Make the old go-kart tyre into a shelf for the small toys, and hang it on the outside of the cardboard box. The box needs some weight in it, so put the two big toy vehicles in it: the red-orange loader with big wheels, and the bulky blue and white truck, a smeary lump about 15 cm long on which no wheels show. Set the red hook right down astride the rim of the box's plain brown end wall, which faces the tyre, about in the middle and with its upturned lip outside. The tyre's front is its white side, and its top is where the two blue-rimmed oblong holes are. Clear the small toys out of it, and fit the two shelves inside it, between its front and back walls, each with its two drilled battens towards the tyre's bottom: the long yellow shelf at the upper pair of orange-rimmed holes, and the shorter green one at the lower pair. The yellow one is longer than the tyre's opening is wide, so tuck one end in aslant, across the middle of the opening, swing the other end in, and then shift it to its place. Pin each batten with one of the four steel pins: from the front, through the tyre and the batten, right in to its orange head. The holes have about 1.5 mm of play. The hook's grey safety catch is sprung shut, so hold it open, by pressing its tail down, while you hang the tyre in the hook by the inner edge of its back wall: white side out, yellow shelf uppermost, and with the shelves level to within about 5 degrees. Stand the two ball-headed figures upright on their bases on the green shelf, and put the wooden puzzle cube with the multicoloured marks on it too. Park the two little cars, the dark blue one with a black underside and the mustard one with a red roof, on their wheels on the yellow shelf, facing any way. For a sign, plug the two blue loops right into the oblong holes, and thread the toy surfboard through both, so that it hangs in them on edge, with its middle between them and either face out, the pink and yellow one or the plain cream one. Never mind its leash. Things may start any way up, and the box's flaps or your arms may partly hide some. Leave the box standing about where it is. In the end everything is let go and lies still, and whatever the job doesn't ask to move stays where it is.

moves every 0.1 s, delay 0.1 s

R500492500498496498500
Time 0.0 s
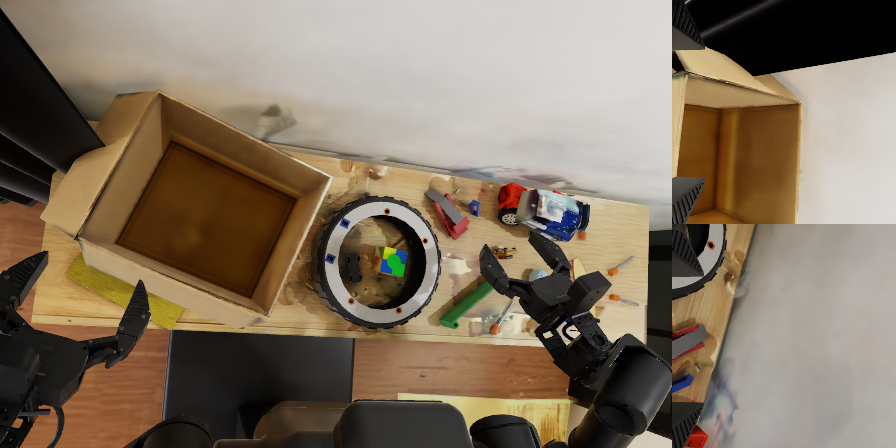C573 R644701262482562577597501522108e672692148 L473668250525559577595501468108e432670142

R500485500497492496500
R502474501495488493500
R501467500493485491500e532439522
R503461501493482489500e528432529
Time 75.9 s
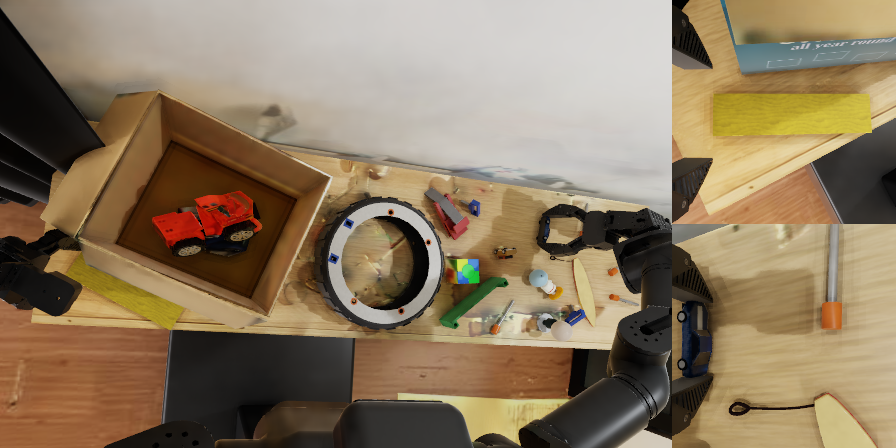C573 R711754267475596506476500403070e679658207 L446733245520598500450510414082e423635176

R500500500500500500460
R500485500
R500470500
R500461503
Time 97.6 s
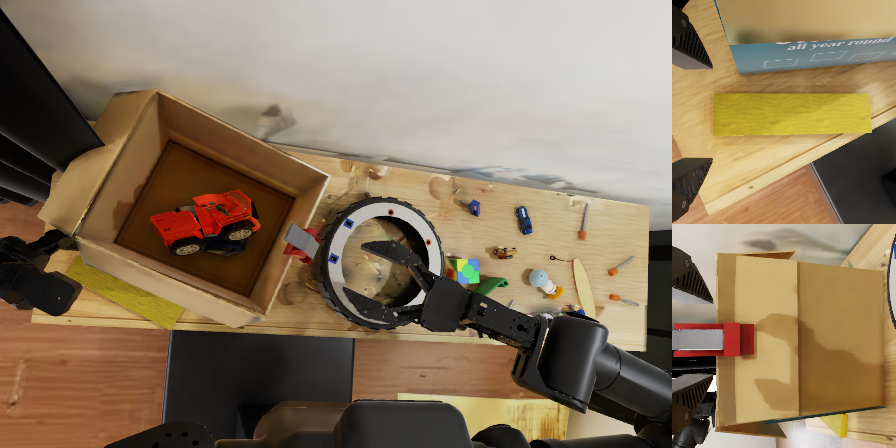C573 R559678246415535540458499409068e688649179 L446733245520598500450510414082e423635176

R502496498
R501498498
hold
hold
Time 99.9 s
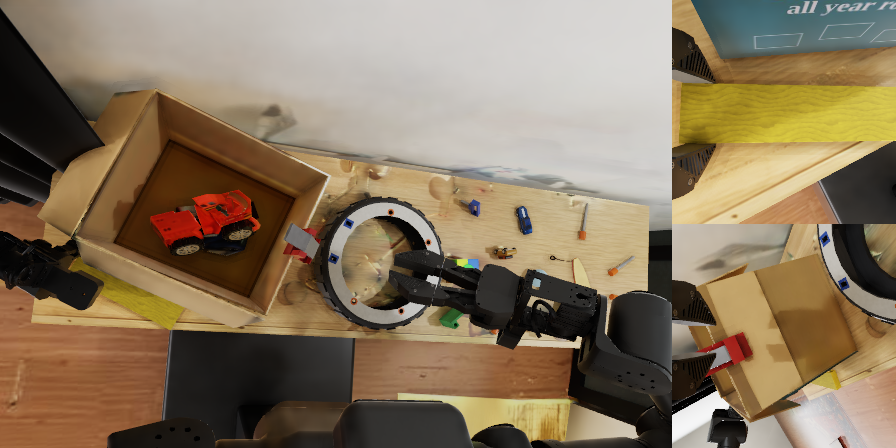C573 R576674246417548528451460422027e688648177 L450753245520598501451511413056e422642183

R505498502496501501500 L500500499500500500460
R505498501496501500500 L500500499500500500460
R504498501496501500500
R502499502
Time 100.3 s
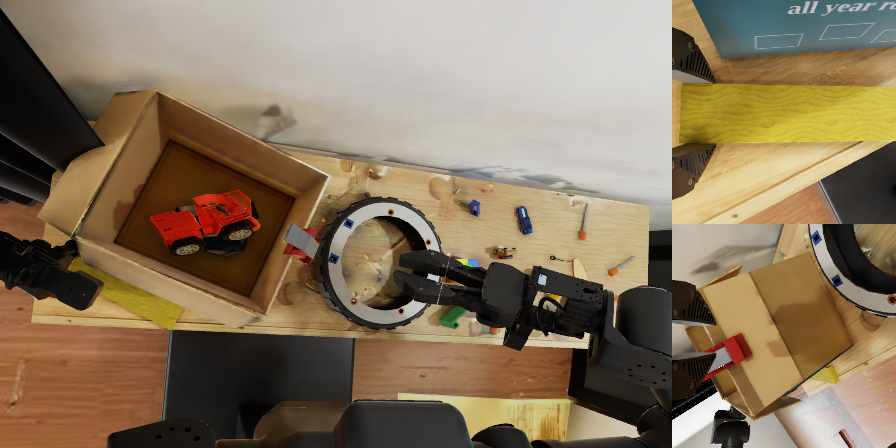C573 R578673246417549526450456425027e688648177 L449753245520598501451511413056e422641183

hold
hold
hold
R508499501494502500500 L500489500
R514497500489503500500 L500479500
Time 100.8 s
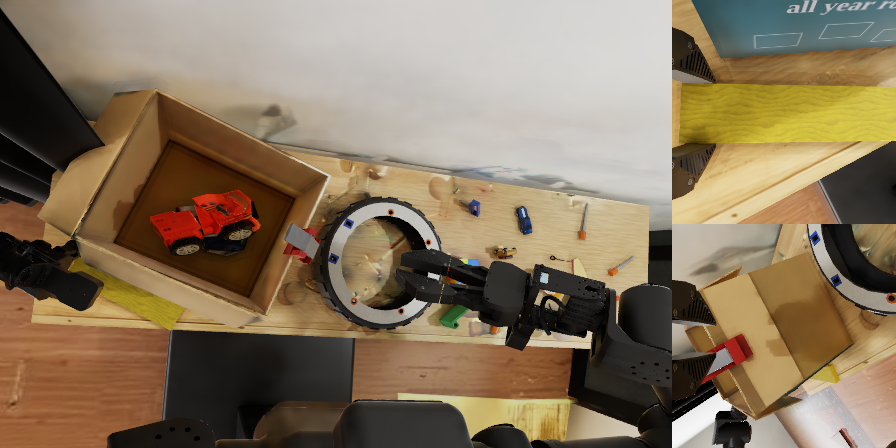C573 R578673246417550526450455426027e688647178 L450753244520598501451511413056e422641183

R514496502490503501500 L500477503
R508497502495501501500 L501486504
R507498502495501500500 L501488503
R507499500494501500500 L501487502
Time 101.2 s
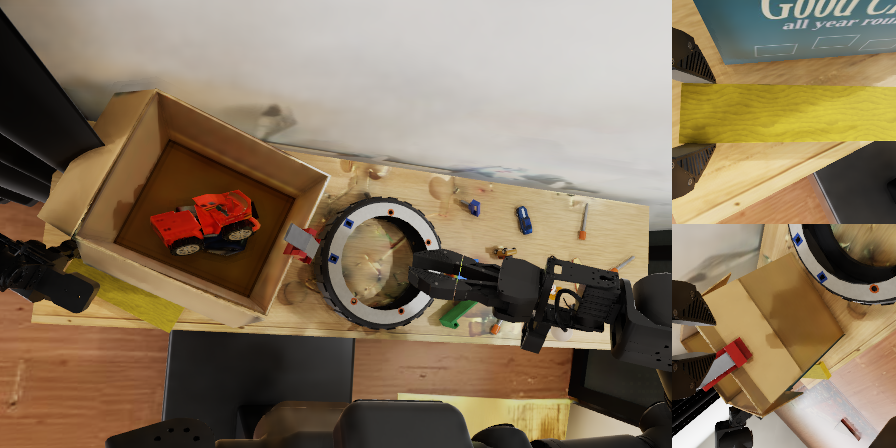C573 R583672246417552522448446434027e688646179 L449746244520598500452510413056e422638180

R507498501495501500500 L500487503
R505499500495501500500 L501490502
R504499501496501500500 L501491502
R504500501497501500500 L501492502
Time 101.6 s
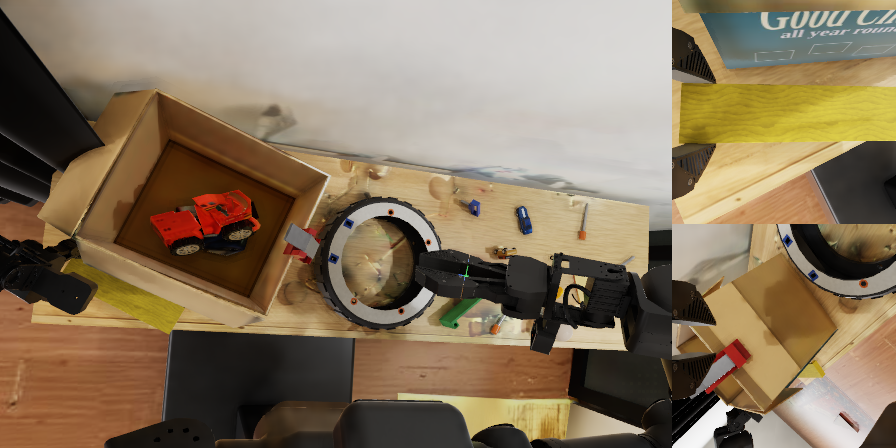C573 R586671246418554519447441439027e687645180 L449742244520598500452510413056e423636179

R503500500497501500500 L500493502
R503500500 L500493502e502493501
R503500500497500500500 L501493502e502493501
R503499500 L501495501
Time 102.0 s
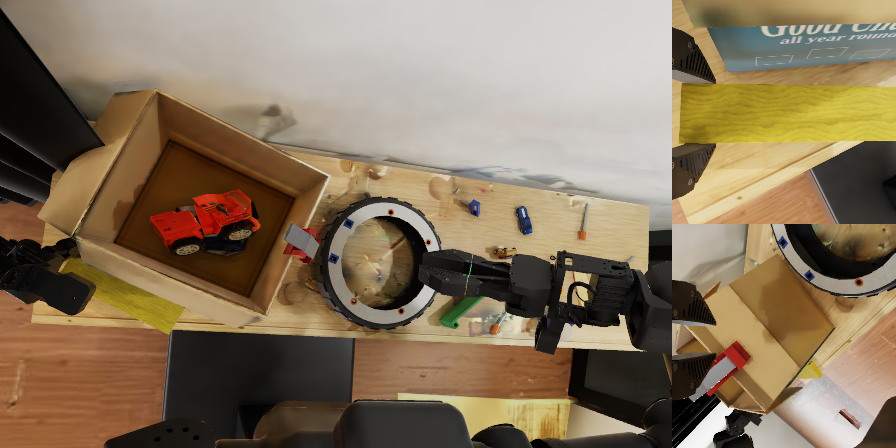C573 R587671246418554518447439442027e687644181 L449740244520598501452511413056e423634178

L501497501
L500498501
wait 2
R509498499492502501500
R518496500485503501500
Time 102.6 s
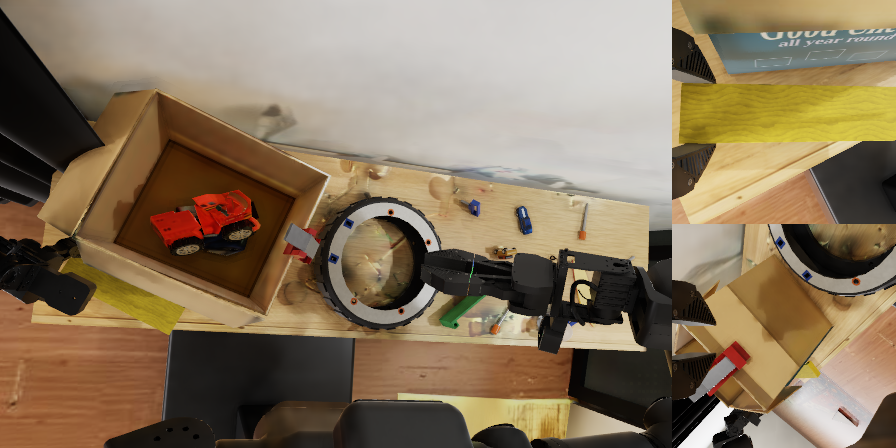C573 R588671246418555516447436444027e687643182 L450739244520598501451511413056e424633178

R523496503483504501500
R522495503482504501500
R523495503482504501500
R523496503482504500500
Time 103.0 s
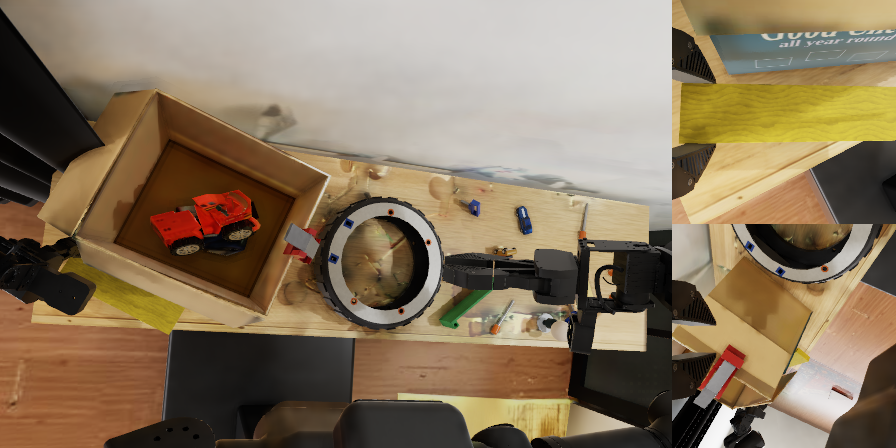C573 R597668245418556505446424464027e686640186 L450738244520598501451511413056e424633178

R522497503484504500500
R519497503486504500500
R512499502491503500500
R510500502493502500500e499499505
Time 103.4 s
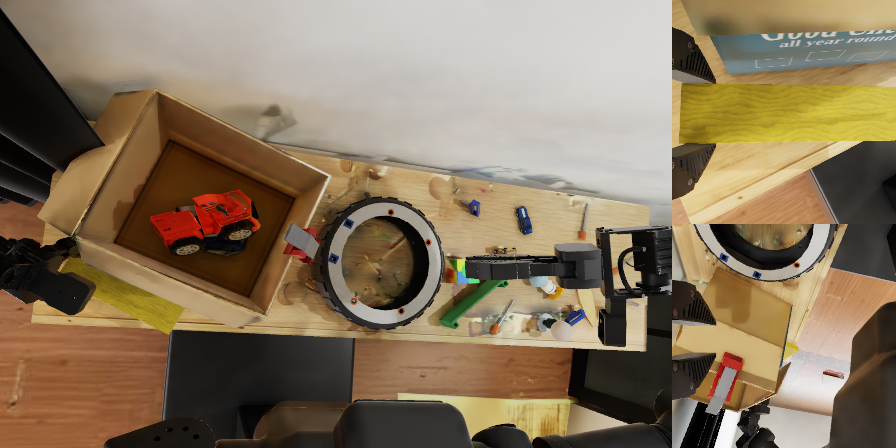C573 R604666246417556497445418483027e684637190 L450738244520598501451511413056e424633178

R510498501492501500500e500505505
R509500501492502500500
R505501500495501501500
R505500500497501500500
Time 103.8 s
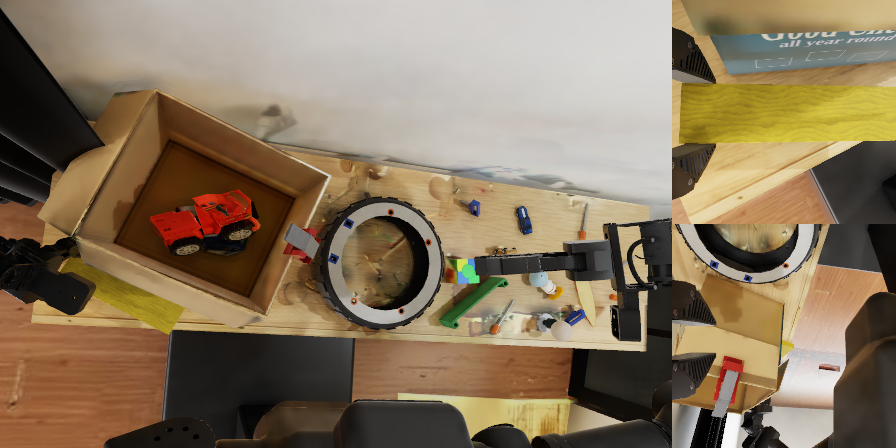C573 R608666246417556493445417493027e684638192 L450738244520598501451511413056e424633178

R505500500496501501500
R505500500496501500500
R505500500496501500500
R505499500496501500500
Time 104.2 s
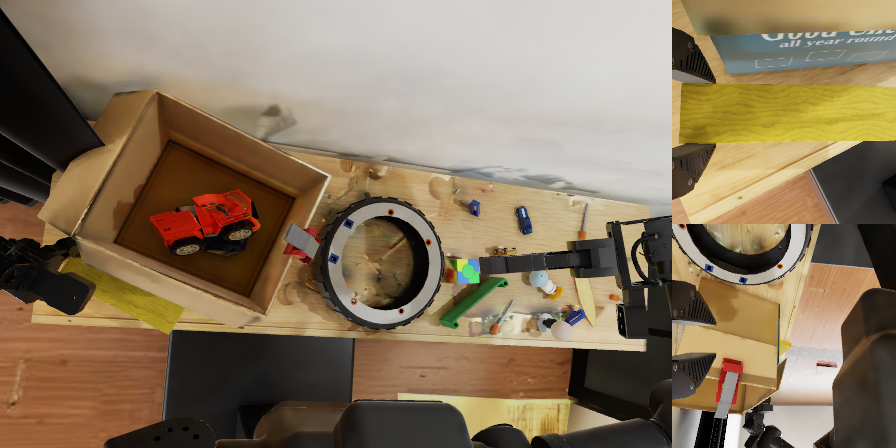C573 R610665246417555492445416498027e684639192 L450738244520598501451511413056e424633178

R505499500496501500500
R503500500
hold
hold
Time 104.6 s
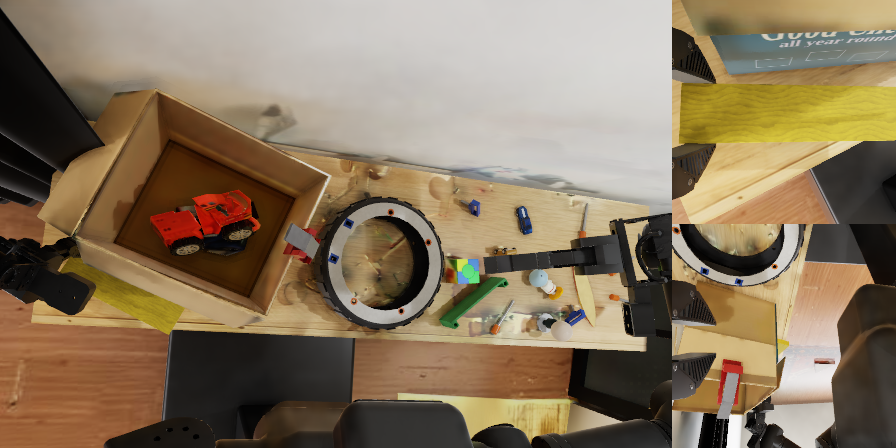C573 R612665246417554490445416502027e684639192 L450738244520598501451511413056e424633178

hold
L495483495498499501490
L489466490497498501490
L487457491498498501490
L489457492497498501490
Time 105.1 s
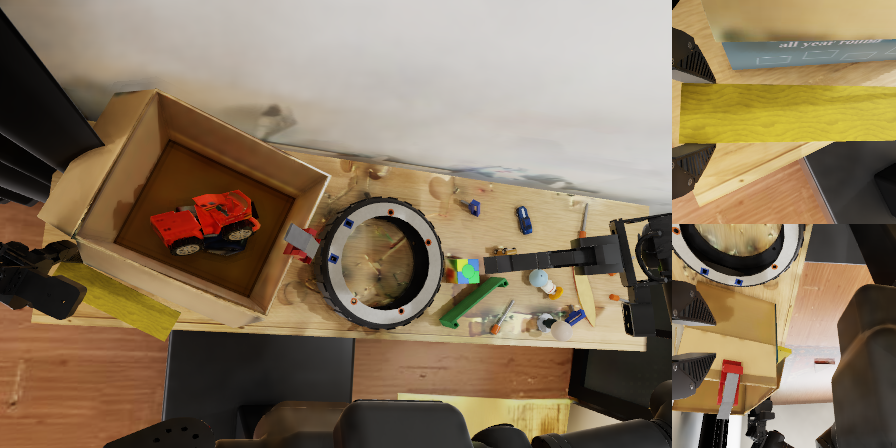C573 R612665246417554490445416502027e684639192 L448732242520598498453508412056e425630176

L491455493497498501490e513473492
L492454494498497500490e515471492
L493455493497497501490
L497455493497497501490
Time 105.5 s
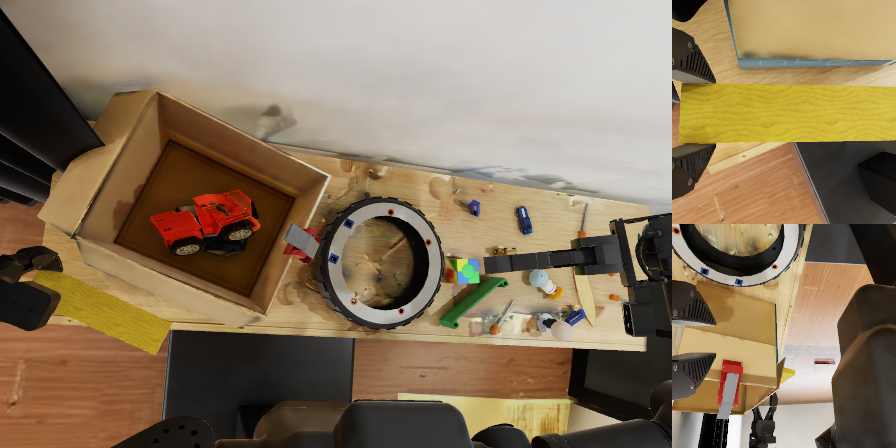C573 R612665246417554490445416502027e684639192 L444711238521598494456503410056e430618171

L504451496497496500490
L509447499498496499490
L517447504499496499490
L523448507499495498490e522473498
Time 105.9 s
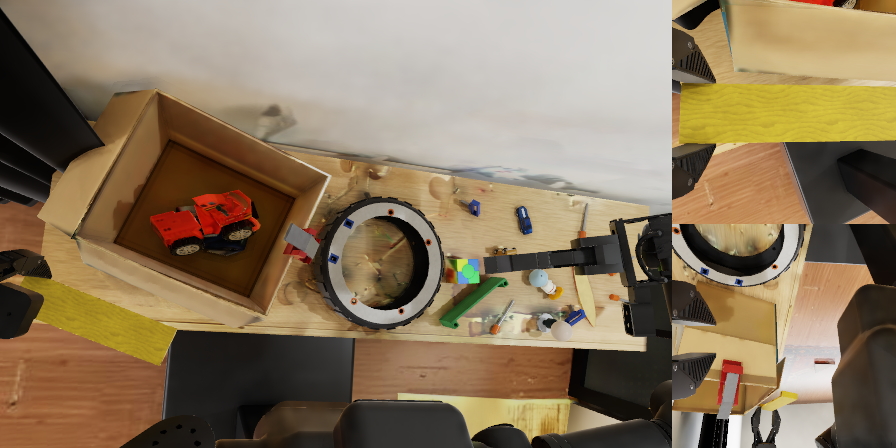C573 R612665246417554490445416502027e684639192 L447689236523597491462500408056e436610167

L533453510500496498490e523473501
L538459513501495499490
L546466516501496498490
L548472518502497497490
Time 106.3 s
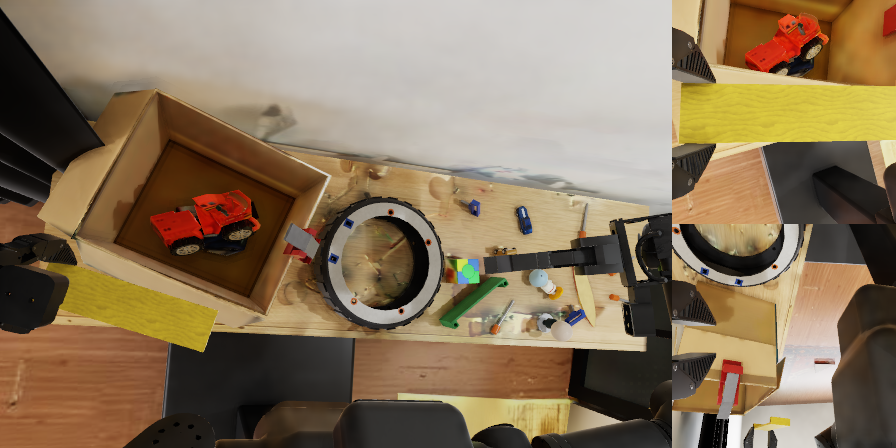C573 R612665246417554490445416502027e684639192 L462670242528596494469503405056e445600167

L550476518503498497490
L550478517503498498490
L552481516503500498490
L552483515503501498490
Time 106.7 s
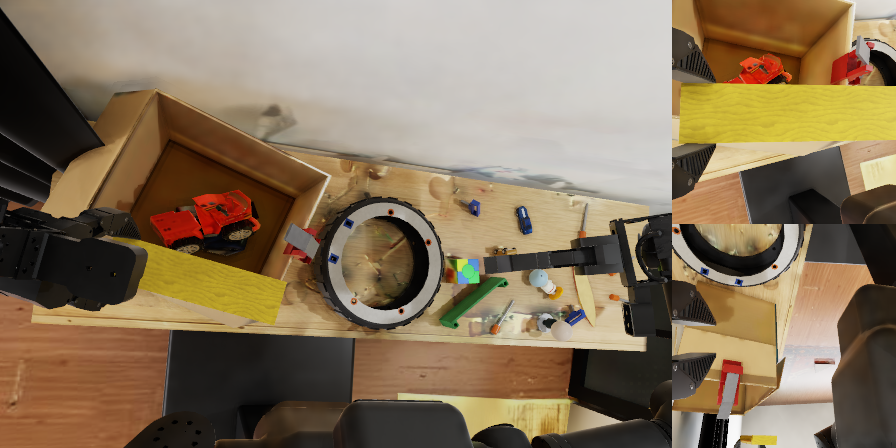C573 R612665246417554490445416502027e684639192 L483659249533594500474509404056e453593170

L553486513503502498490e511491512
L554488512503503498490e509493513
L559489511504505497490
L561491511504506497490
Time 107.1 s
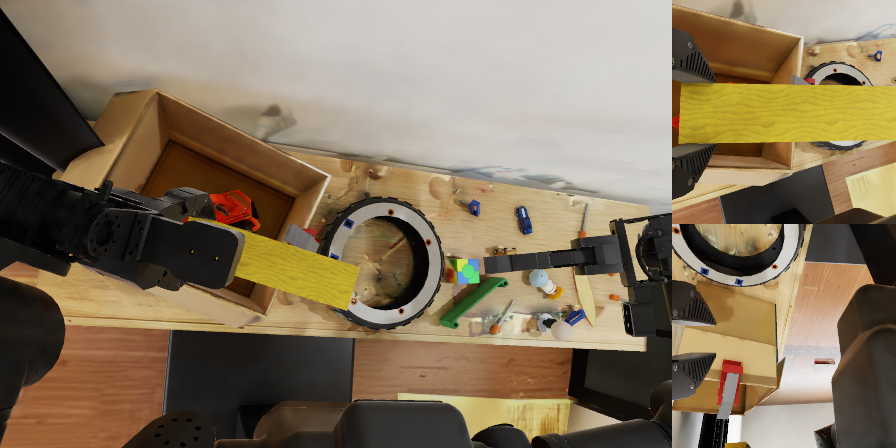C573 R612665246417554490445416502027e684639192 L502653255537593503472514405056e458590173

L561495509504507498490
L560497508504508498490
L559500505504510498490e510496526
L558502504505511498490e508499529
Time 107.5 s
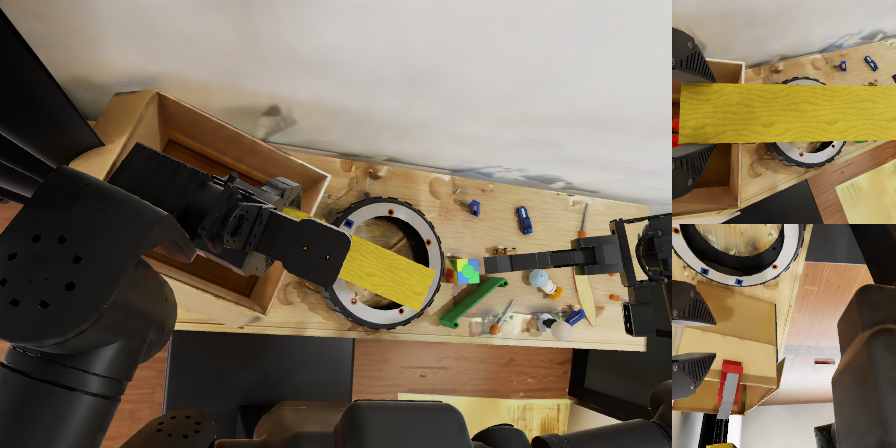C573 R612665246417554490445416502027e684639192 L528649259542591506464522409056e467585181

L558505502504512497490
L557508502504513496490
L556514503504514495490
L555519503504515495490e512507543
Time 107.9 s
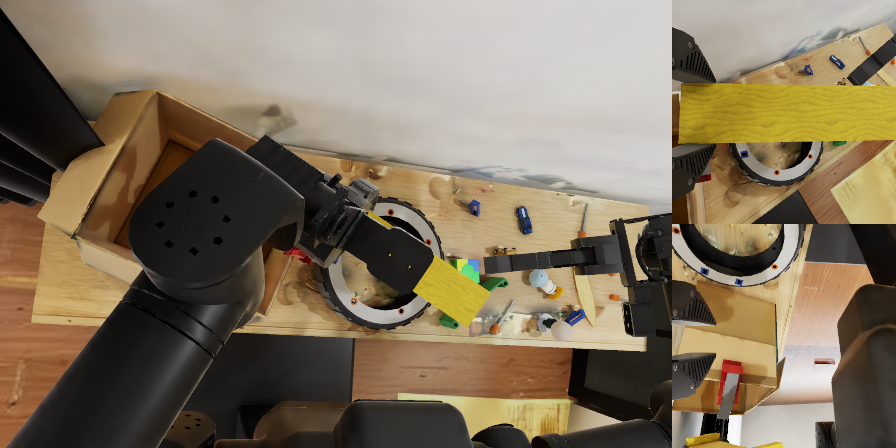C573 R612665246417554490445416502027e684639192 L554651261548588504449532420056e473584195

L555529502504517493490e509514553
L557535501504518490490
L548544501503519490490
L540550501502519489490e510536562
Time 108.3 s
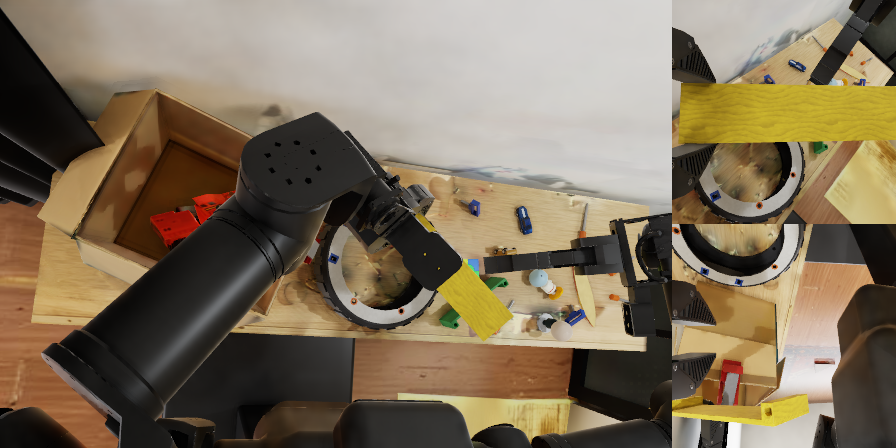C573 R612665246417554490445416502027e684639192 L577663262558582498436545438056e478590214

L527546502500515490490e502539554
L519538500499511491490
L512525501500507494490
L507519500500505496490
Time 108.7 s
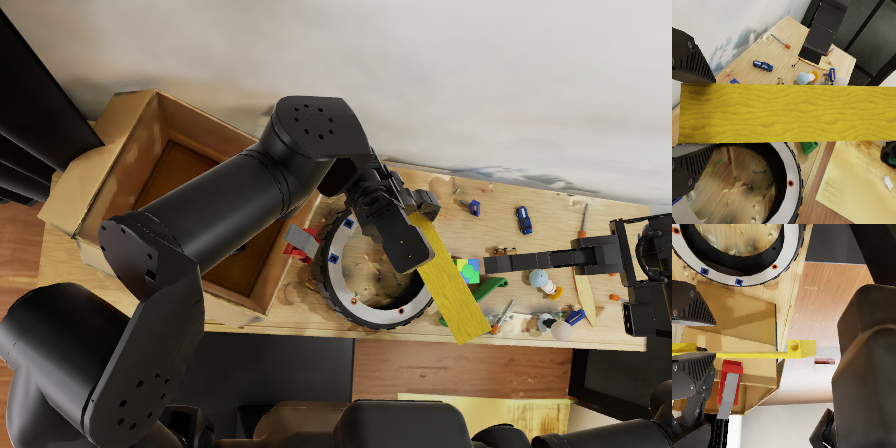C573 R612665246417554490445416502027e684639192 L587679263566574488431555453056e481602232

L505510501500503498490e497515513
L503507500500501499490e495512509
L502501500
hold
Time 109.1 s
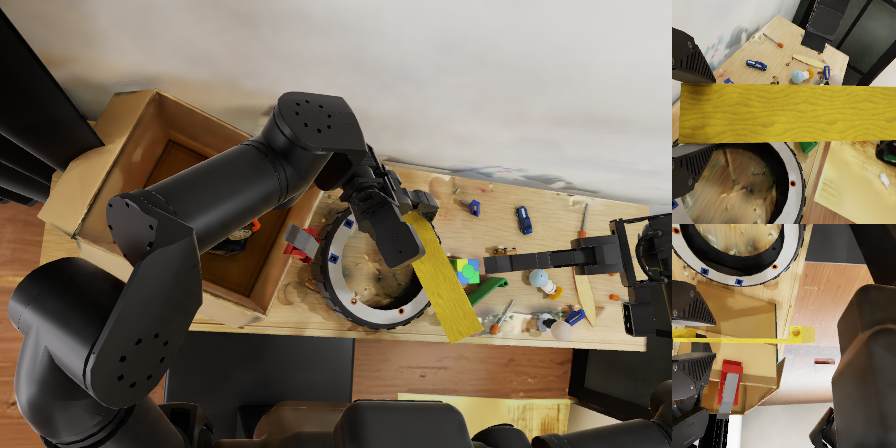C573 R612665246417554490445416502027e684639192 L589683263568572486431557456056e481607237

hold
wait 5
R490506499
R480512498
R478513497
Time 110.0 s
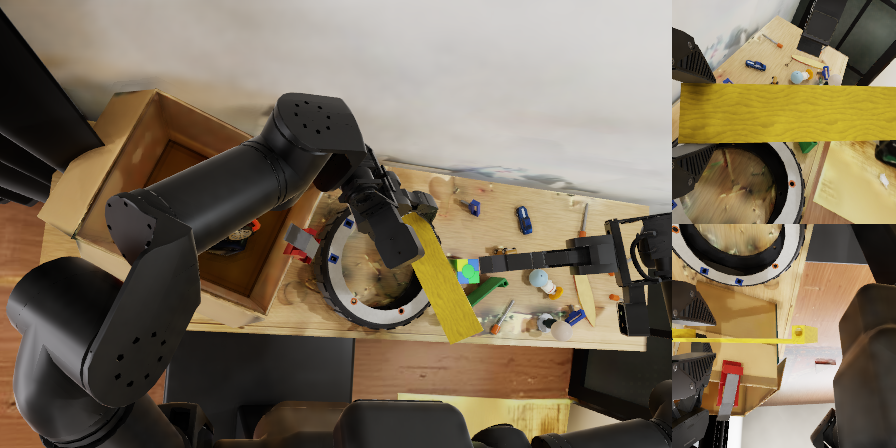C573 R609667246417555490445417502027e684639192 L589683263568572485431557456056e480607237

R482511497
R486508498499499500500
R488507498
R489507498e501509500
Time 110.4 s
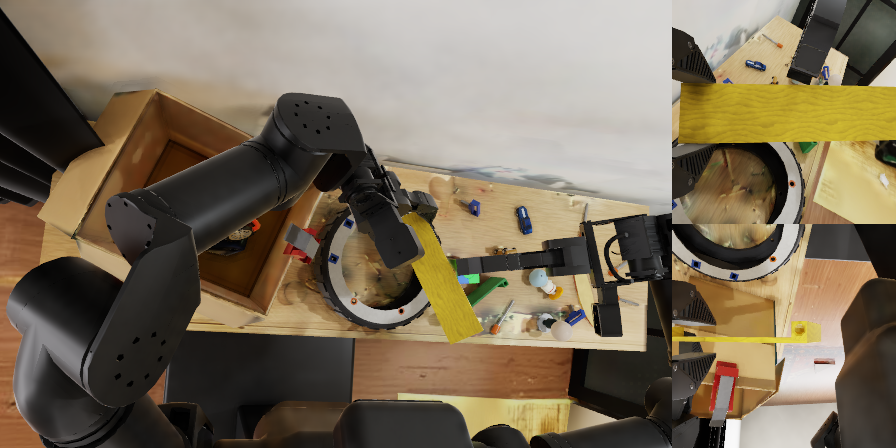C573 R603670246417554490445416503027e684641192 L589683263568572485431557456056e480607237

R492505498e502510499
R494503498
R495503499
R495503499
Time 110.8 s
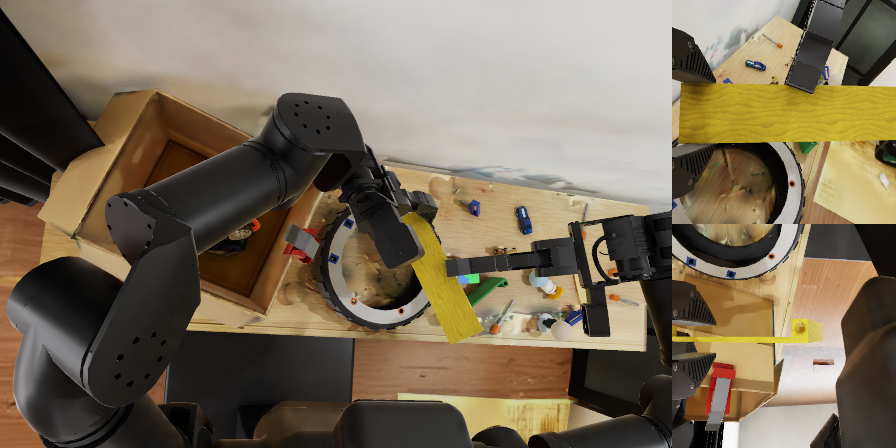C573 R599673245417555489445417503027e685644193 L589683263568572485431557456056e480607237

R495503499
R495503499
R496503499
R498502499
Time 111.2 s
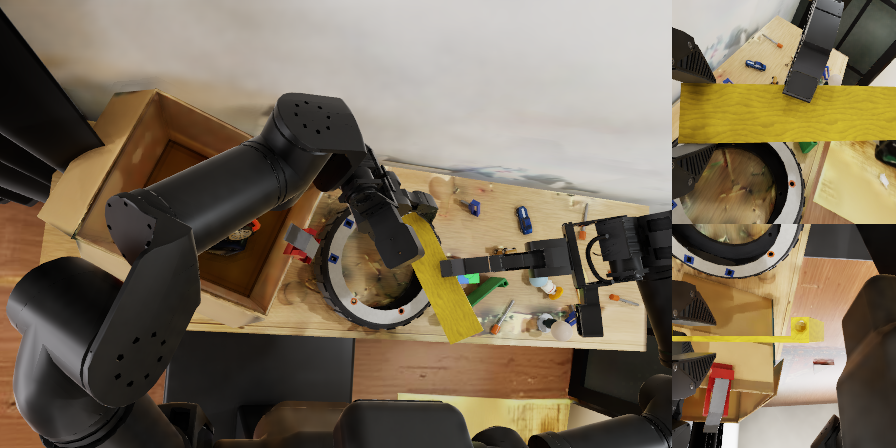C573 R597674245417555489445417503027e685644193 L589683263568572485431557456056e480607237

R499501500500501500474
R499500500500501500474
R500500500500500500483
hold
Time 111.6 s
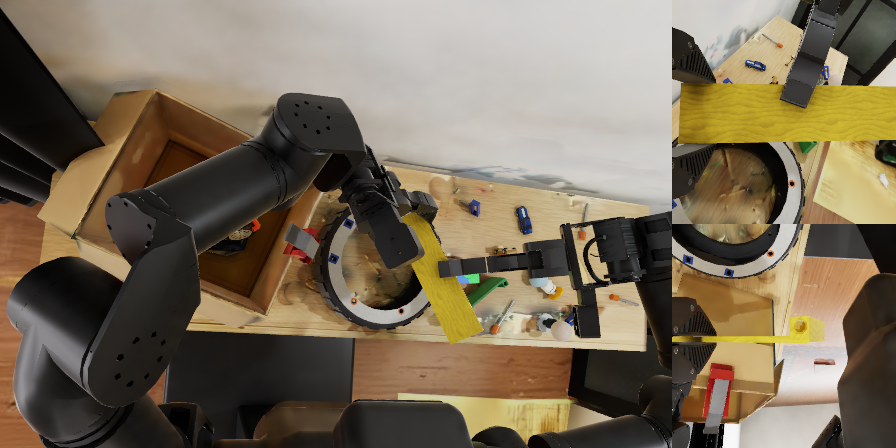C573 R597674245417555490445417503005e685644192 L589683263568572485431557456056e480607237

hold
hold
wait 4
L500500500500500500518
L500500500500500500518
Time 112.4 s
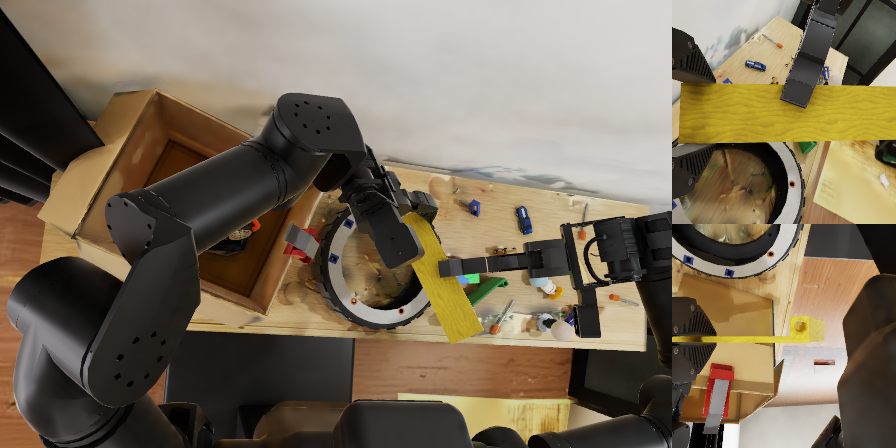C573 R597674245417555489445417503005e685644192 L589683263568572486431557456056e480607237

L500500500500500500516
L500500500500500500507
hold
hold
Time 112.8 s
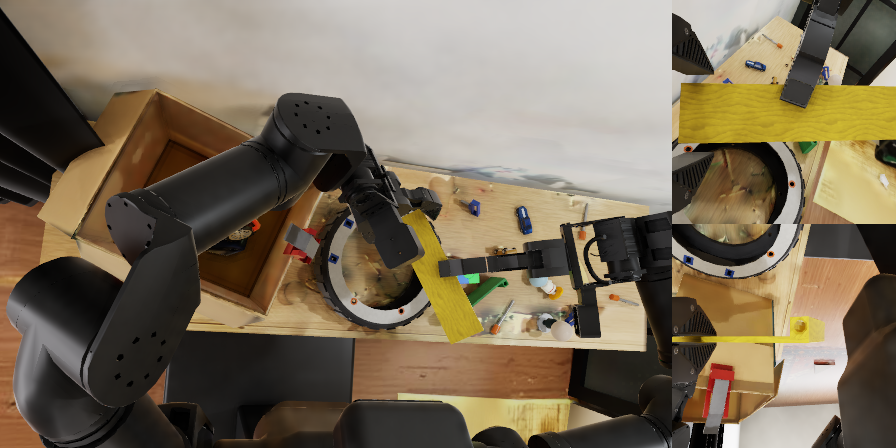C573 R597674245417555489445417503005e685644192 L589683263568572486431557456073e480607237

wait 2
L486486503
L473472506
L468463510
L468464510
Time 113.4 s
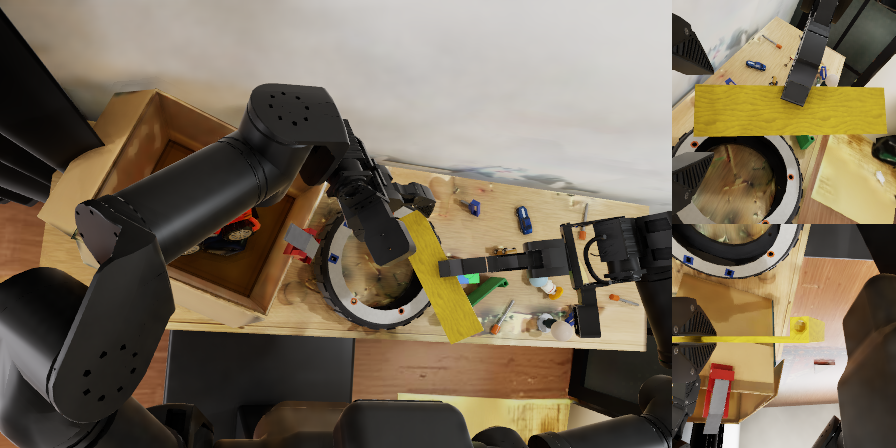C573 R597674245417555489445417503005e685644192 L582676264568572484430557456073e475606234

L481478507
L495492504e493503499
Le498503502
hold
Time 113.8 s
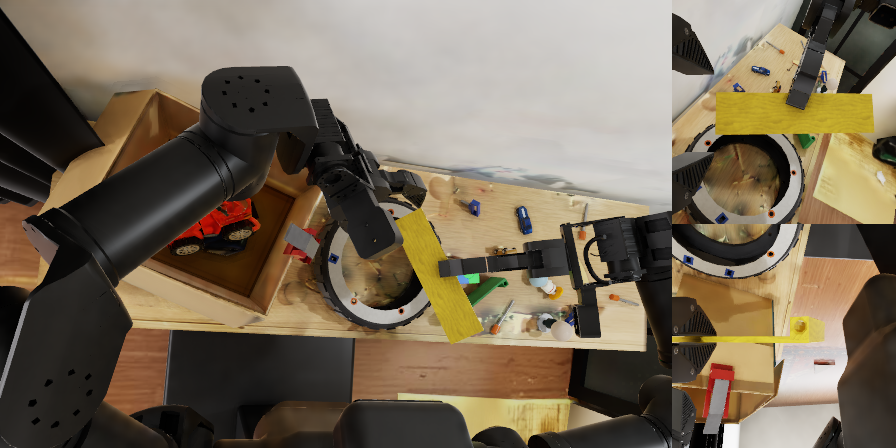C573 R597674245417555489445417503005e685644192 L575669266568572486431557456073e469606231

hold
hold
R497509499500501499496 L494487498494496503460
R495518499500501497496 L488474496489490507460
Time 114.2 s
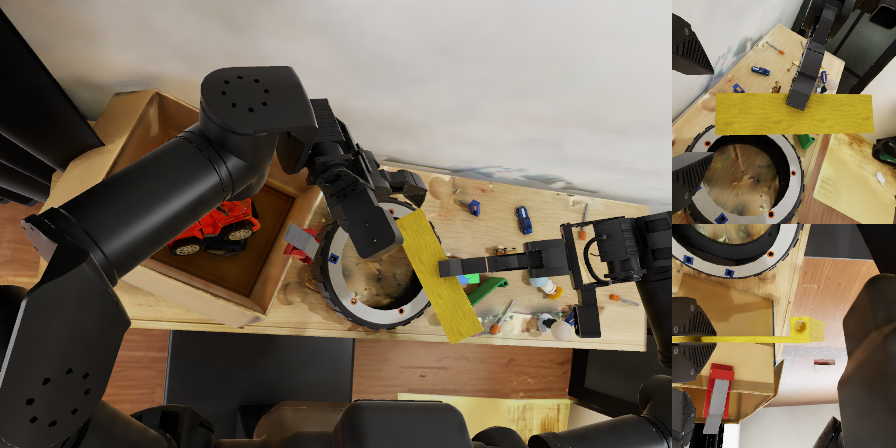C573 R597675245417555490445417503005e685644192 L575668266568572485431555454069e469605230

R493530498499501495496 L485470498490488508460
R491537498499502494496 L483472497491488508460
R493540497497506486496 L482477497490488508465
R495538497496509478496 L481480497489488507477e494491483
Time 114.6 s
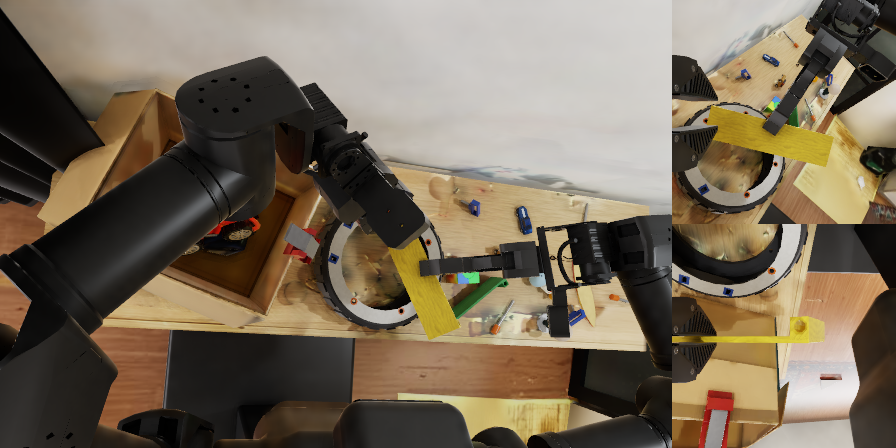C573 R594686245421560491439421505005e685646192 L570659264563576483434541437024e468600224

R497528496497509475496 L480487497489488507493e493493485
R498521496497509475496 L479491495489488507500
R499517497497509475496e498496507 L475495494489488508500
R499517496497509475496e494492517 L472498494489488508500
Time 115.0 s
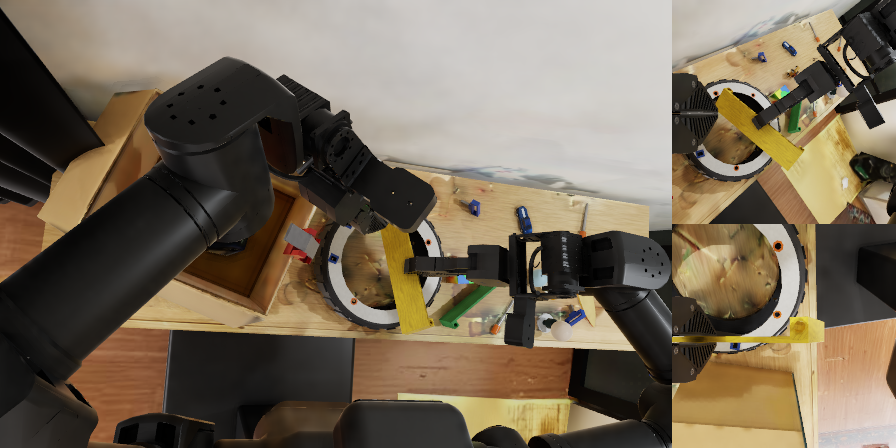C573 R594701245450587498415452522005e685644191 L561653262557580479445519419000e465596217

R498514496497508477496 L463499492491489507500
R499513496497507477496 L454499490492490506500
R499509498498506480496 L449498488494493504500e464513479
R499507498498505484496 L447499488497496502500e460519480
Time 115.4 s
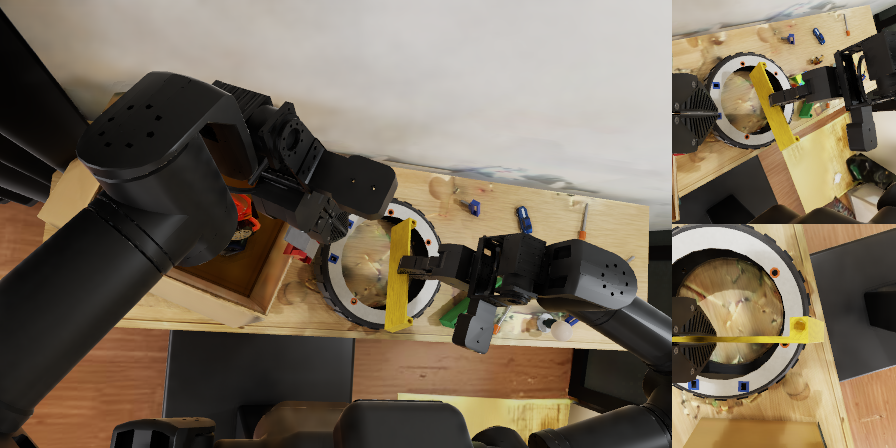C573 R595707245482598499408483536005e681639200 L544652258552582476456502410000e459596209

R500505499499503489496e488491521 L471498492
R500504498499502492496e491496515 L492499497
R500503499499501495496
hold
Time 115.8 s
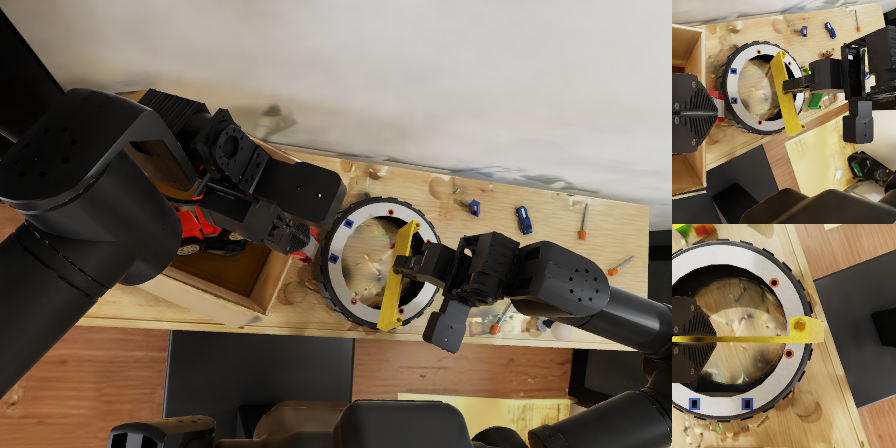C573 R595709244497600497409498541005e676634208 L534652255552582476458500409000e450600205

hold
hold
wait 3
R500513500
R500526500499501500496
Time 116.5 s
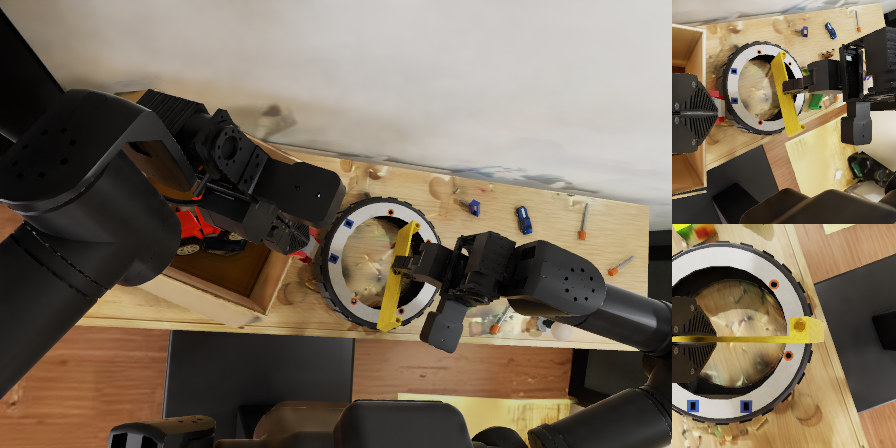C573 R594710245498600497409499540005e676634209 L534652255552582476458500409000e450600204

R501533498497500500496
R501533498497500501496
R502532501
R502530502
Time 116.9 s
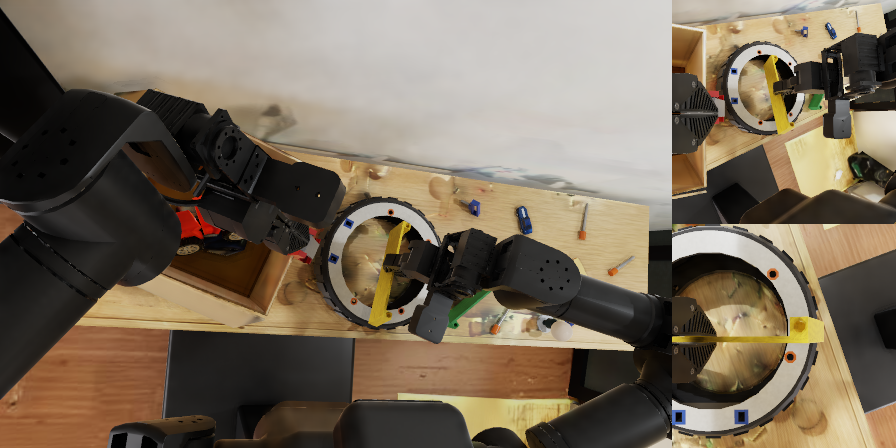C573 R595722245497600496409499541005e675638211 L534652255552582476458500409000e450600204

R503523504500500499496
R504516506e499511504
R504512509502500499496e500510502
R504510509503500499496
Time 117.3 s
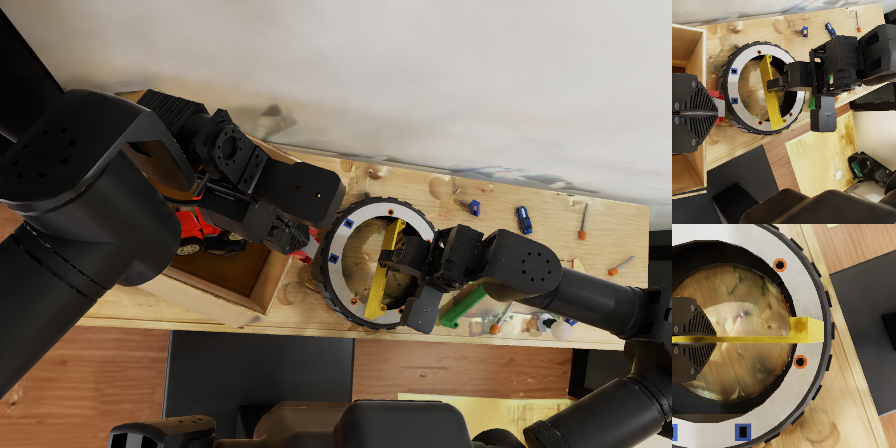C573 R596730248498600496409500541005e674642213 L534652255552582476458500409000e450600204

R504507508
R504505507502500499496
R503504507
R503504506502500499496
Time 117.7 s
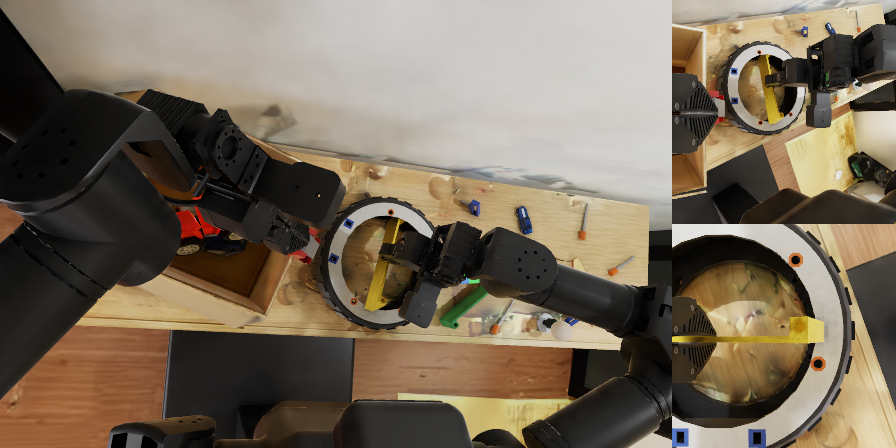C573 R598733251499600499409500541005e674643214 L534652255552582476458500409000e450600204

R503503506
R502503505501500499496
R501502504502499499496
R501502501
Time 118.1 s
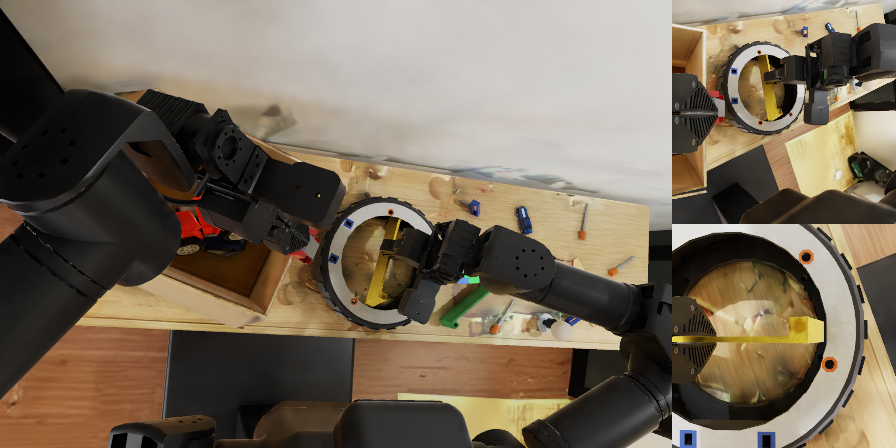C573 R598734253501600501409500541005e674643214 L534652255552582476458500409000e450600204

R500502499502500500496
R500503499503500499496
R499503498503500499496
R499503498503500499496
